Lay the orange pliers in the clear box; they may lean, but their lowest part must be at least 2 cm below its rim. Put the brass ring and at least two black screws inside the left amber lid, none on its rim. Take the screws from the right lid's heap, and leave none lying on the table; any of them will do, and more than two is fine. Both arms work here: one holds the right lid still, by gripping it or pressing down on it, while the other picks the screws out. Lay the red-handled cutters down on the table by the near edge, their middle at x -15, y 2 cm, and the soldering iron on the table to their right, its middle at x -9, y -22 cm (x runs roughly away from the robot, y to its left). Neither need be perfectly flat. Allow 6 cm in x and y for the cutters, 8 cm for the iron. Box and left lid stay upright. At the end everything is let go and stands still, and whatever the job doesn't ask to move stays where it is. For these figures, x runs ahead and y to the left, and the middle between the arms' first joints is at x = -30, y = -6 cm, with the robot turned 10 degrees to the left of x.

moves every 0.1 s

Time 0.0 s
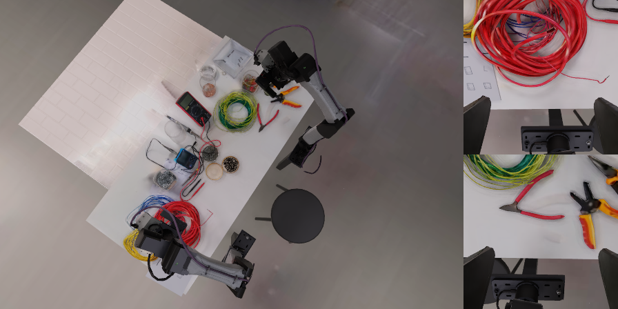C579 R542762373462589525555500583087 L441760228459587527558502582087

R500511498501494501500
R500521495502487501500
R500534491504477503490
R498536490507470507490
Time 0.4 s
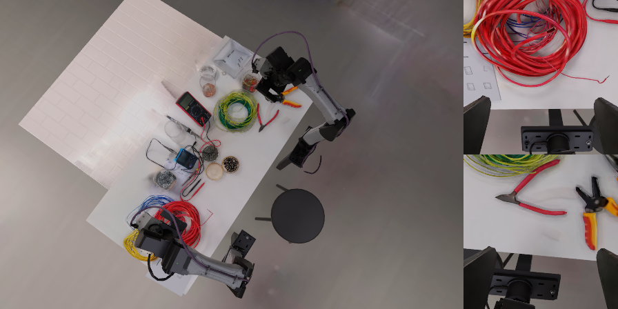C579 R544774370463591517545501590081 L441760228459587527558502582087

R496538491509465510487
R493538494510463511492
R490539496510461512489
R489539496510460512493
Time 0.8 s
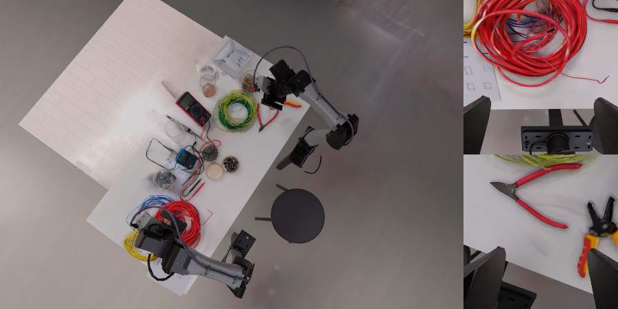C579 R546792366456590505513501599067 L441760228459587527558502582087

R489539495510460512489
R490539494510459513493
R490540493510459513489
R491541493510459513493
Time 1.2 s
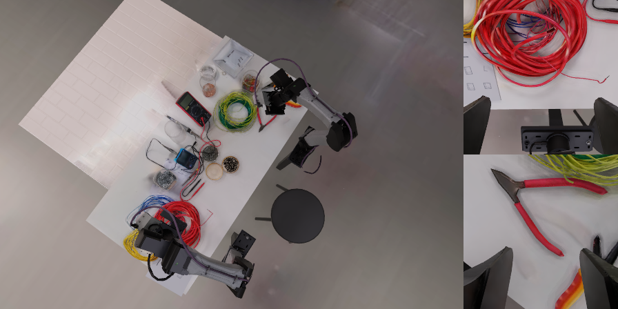C579 R546809362452587490476498597054 L441760228459587527558502582087

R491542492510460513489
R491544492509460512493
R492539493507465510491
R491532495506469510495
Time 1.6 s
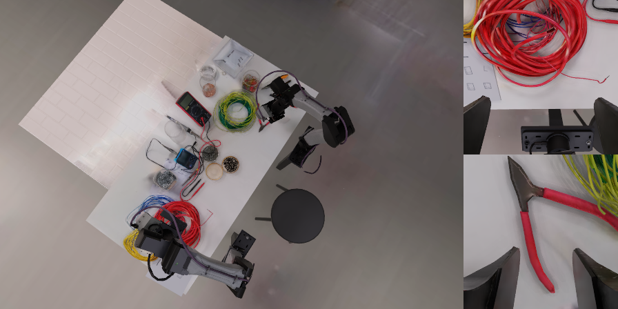C579 R546824359453585476443491582042 L441760228459587527558502582087

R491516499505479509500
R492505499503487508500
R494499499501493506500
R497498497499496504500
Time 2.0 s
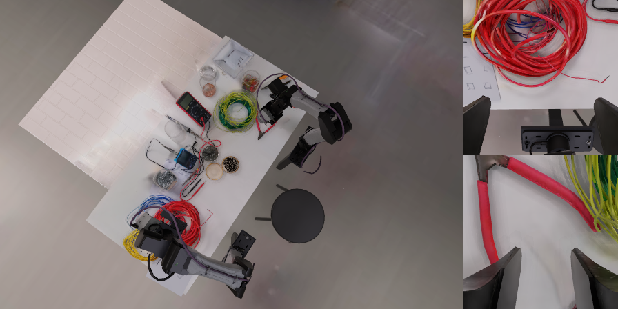C579 R544827360452584475433484573041 L441760228459587527558502582087

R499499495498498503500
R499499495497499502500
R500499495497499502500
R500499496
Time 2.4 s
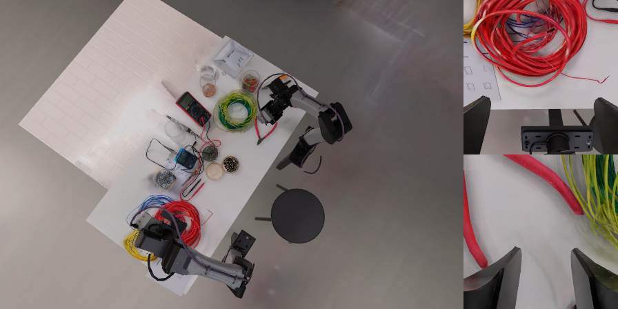C579 R544827360450582474433482572041 L441760228459587527558502582087

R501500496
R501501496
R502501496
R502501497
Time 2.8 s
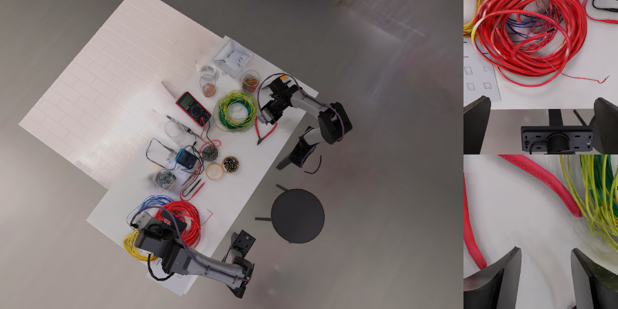C579 R543826360449582473433482572041 L441760228459587527558502582087

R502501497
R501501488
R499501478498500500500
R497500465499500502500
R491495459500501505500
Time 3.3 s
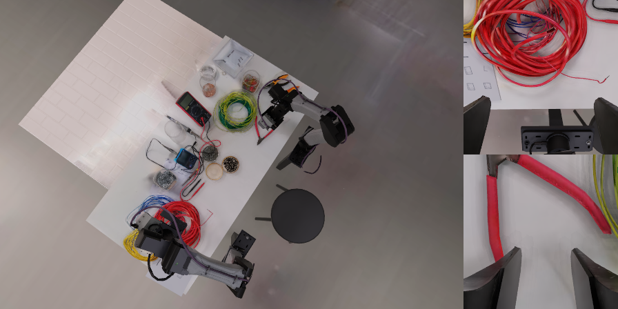C579 R545829351452582468431486571041 L441760228459587527558502582087

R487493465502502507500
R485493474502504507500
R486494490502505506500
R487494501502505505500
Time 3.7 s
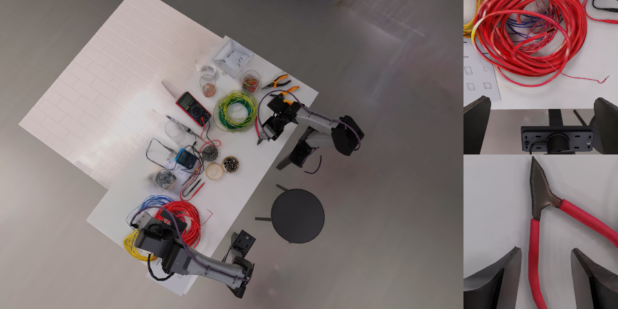C579 R544829340450580467430486570041 L441760228459587527558502582087

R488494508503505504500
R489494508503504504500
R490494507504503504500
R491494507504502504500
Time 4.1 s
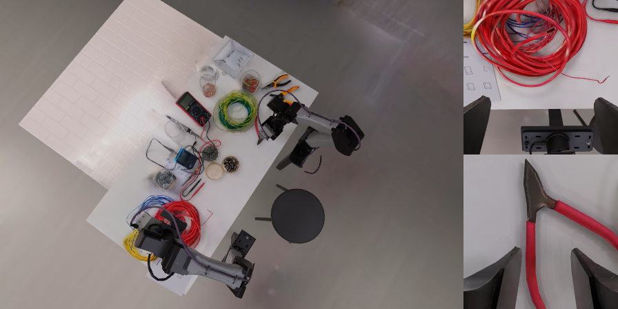C579 R543828340449580468432485572041 L441760228459587527558502582087

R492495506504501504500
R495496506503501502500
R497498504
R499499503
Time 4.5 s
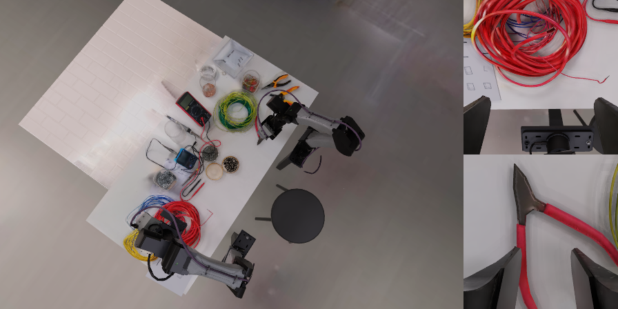C579 R542827341446579470433482573041 L441760228459587527558502582087

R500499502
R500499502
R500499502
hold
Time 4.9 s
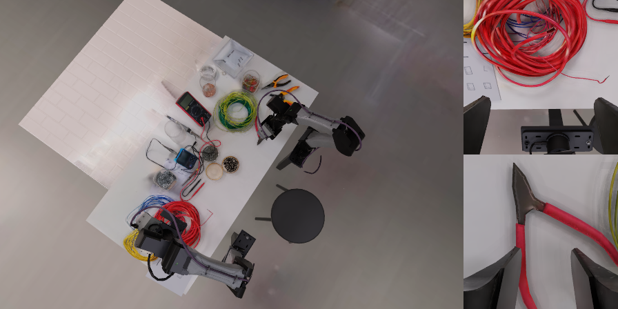C579 R542827341446579470433482572041 L441760228459587527558502582087

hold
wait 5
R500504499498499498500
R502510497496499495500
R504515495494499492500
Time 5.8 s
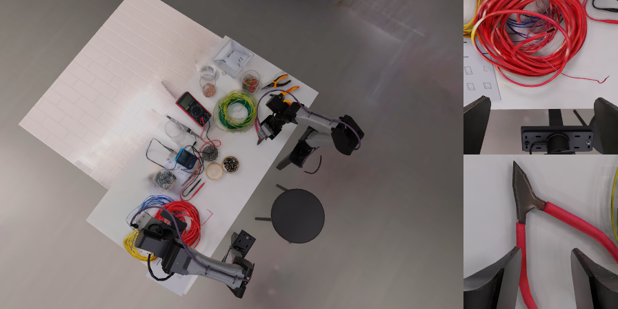C579 R542829341449580469433485573041 L441760228459587527558502582087

R505518493493499491500
R506517493493499491500
R507516494493500492500
R507515495493500492500
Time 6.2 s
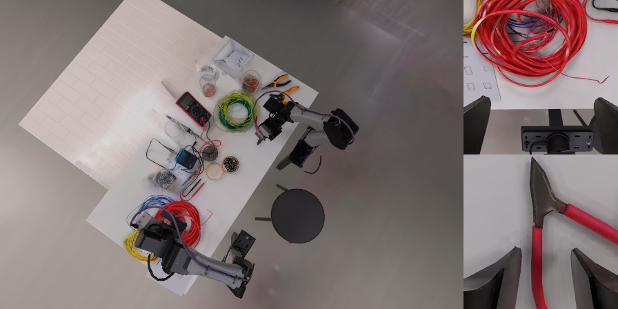C579 R544834339456582463431496573041 L441760228459587527558502582087

R507516494493500492500
R505511496495500494500
R503507498497500497500
R503505497498500498500
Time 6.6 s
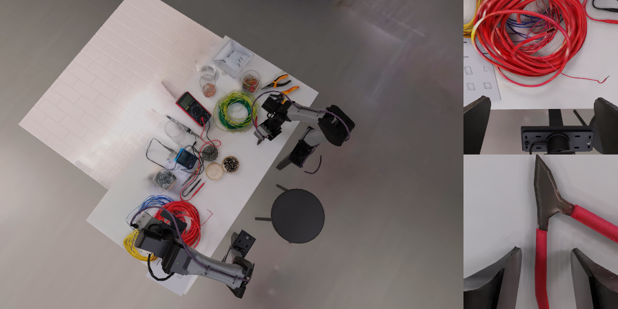C579 R544836339459582461431501573041 L441760228459587527558502582087

R504505497
R504505497
R504505497498500498500
R504505497498500498460
R503505497498500498460
R506505495497500497480
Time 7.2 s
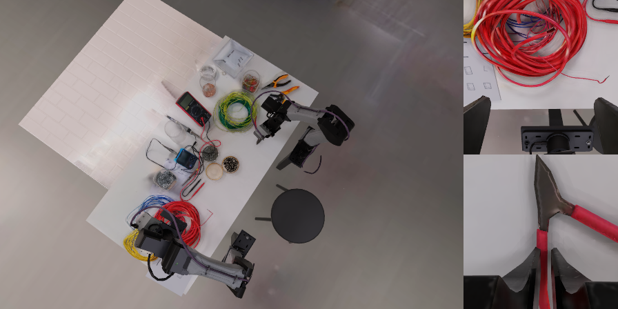C579 R544836340458582461431500573008 L441760228459587527558502582087

R507505495497500497493
R507504495497500497493
R506504495497500497493
R506504494497500497493
R507504494498500497493
R507504495498500497493
R507505495497500497493
R507504495498500497493
R507504495498500497493
R507504494498500497493
R507504495498500497493
R507504495498500497493
R507504495498500497493
R507504495498500497493
R507504495498500497493
R507504495498500497493
R508493495498500498493
R509482494
R509468492499500499493
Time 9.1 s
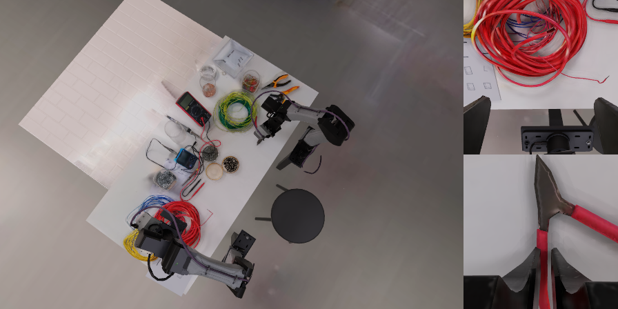C579 R545835338460582460431502573008 L441760228459587527558502582087

R507455491
R495452483502504502493
R489457471501509501493
R480473450499515500493
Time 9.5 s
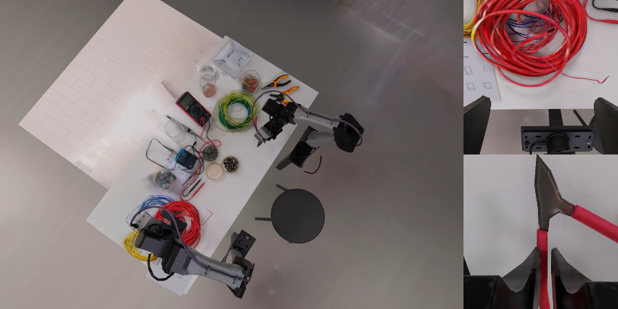C579 R543823331459583461431499572008 L441760228459587527558502582087

R471484442499524499493
R461492439499530500493
R452496442500537503493
R443494445500541506493
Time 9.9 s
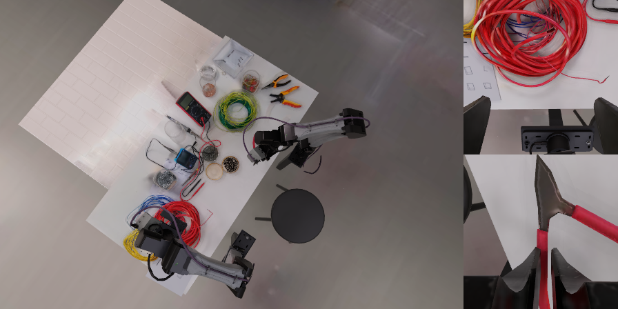C579 R539825308464588468440504580008 L441760228459587527558502582087

R436490444500542509493
R427481441499542514493
R422475436498540518493
R425475433497538518493
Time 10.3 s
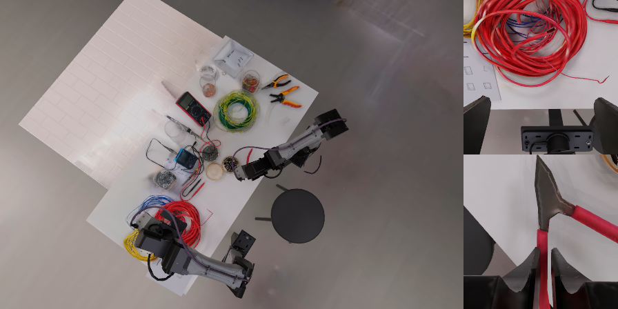C579 R525827288459590487465498594008 L441760228459587527558502582087

R431478433496537516493
R441486441496533515493
R451495452497529512493
R467509472499521509493
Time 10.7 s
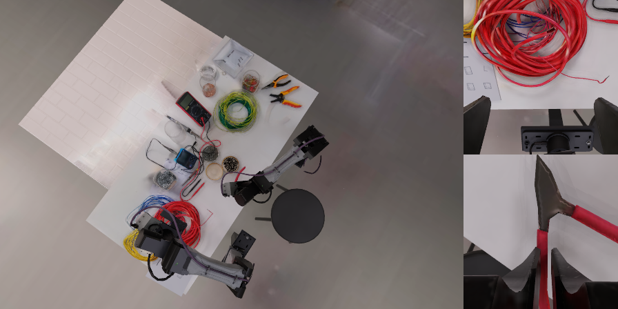C579 R511829267450587497490497599008 L441760228459587527558502582087

R477518485500514508493
R484517494500509508493
R482512493498506509493
R485505494498504509493
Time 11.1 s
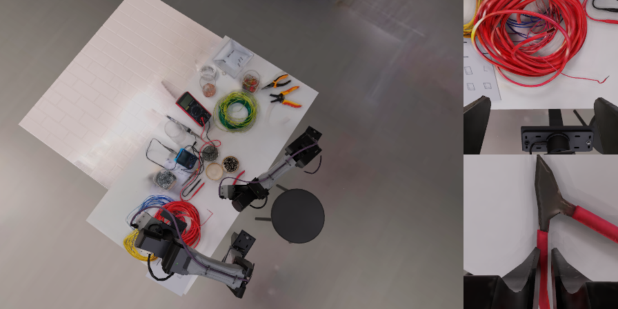C579 R508836265449586502498496600008 L441760228459587527558502582087

R489503497499503507493
R493501499499503505493
R493501499500503505493
R493501500500502505525
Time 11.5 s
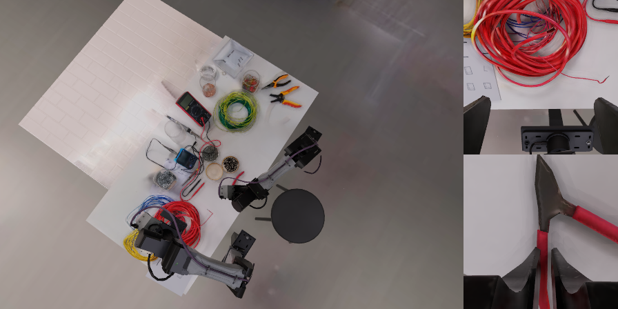C579 R507836265448585502499497600010 L441760228459587527558502582087

R493501499500502505525
R495501500500502504520
R500500500500500500500
hold
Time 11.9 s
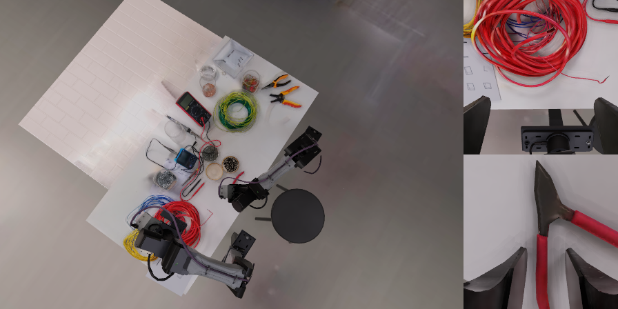C579 R506836265446584502500497600031 L441760228459587527558502582087

hold
hold
hold
hold
R500500500
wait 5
R500487500
R500475500
R502459507500502500500
R502444512498504502500
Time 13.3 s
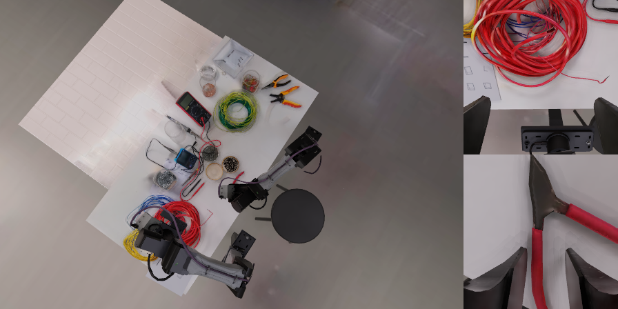C579 R507835266448585504500495600031 L441760228459587527558502582087

R507444529496515504500
R511448543495526506500
R515462561496535506506
R522479575498540504506
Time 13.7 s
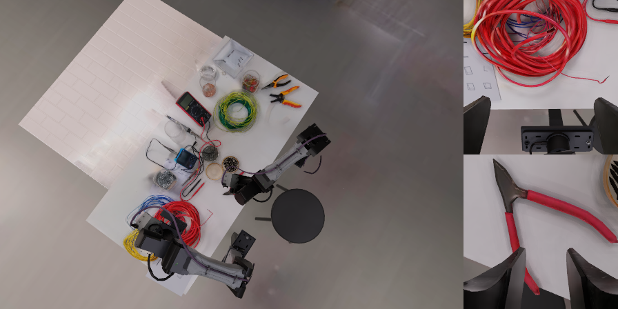C579 R511822276447584512521500598035 L441760228459587527558502582087

R527488580499541502505 L502504510501500501500
R526487579498541504500 L504508521502500502500
R524484576498541506500 L509515541504500505493
R525483575498541506500 L511515554506498509493
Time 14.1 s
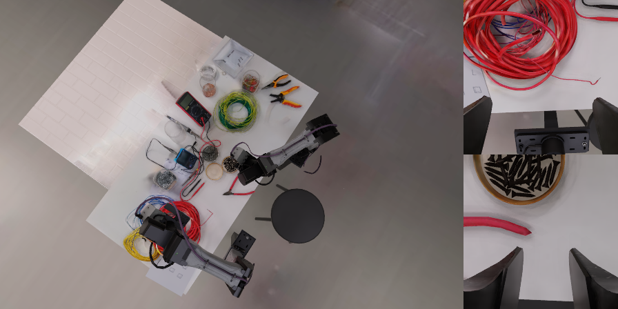C579 R519821299456585530558501582038 L444767236463589527562502579083

R526485575499540505506 L511514565509496513489
R528487575499540505506 L506512571511493514493
R530489575500539504505 L502513574512491515490
R531489573500539504500 L500514576513491515493
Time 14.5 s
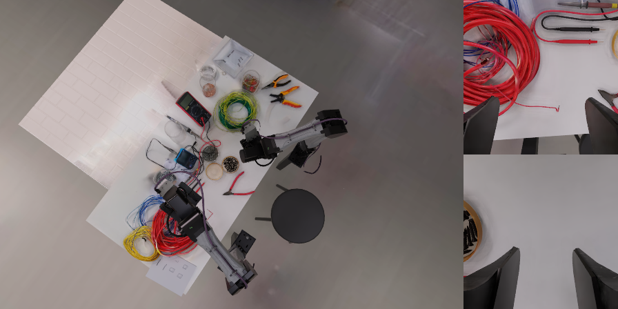C579 R525820321469585544586505551044 L452775258456584533564504576070

R531489572500538503500 L499517578513490514490
R532490571500537503500 L498522580512491513493
R533490569500537502506 L499523581512491512490
R534491567500536502506 L501522581513491512494
